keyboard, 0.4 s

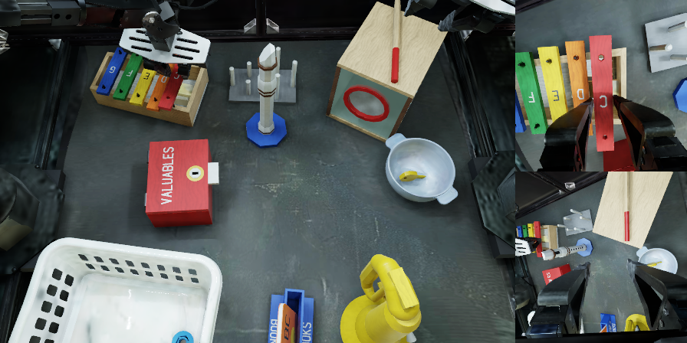R 222 439 449, -25 87 42, 92 35 -17, 45. L -158 681 552, 5 97 26, 97 1 -23, 24. Camera 770, 0 89 45, 100 1 0

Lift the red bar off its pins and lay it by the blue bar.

L> a42 f1 w8 x24
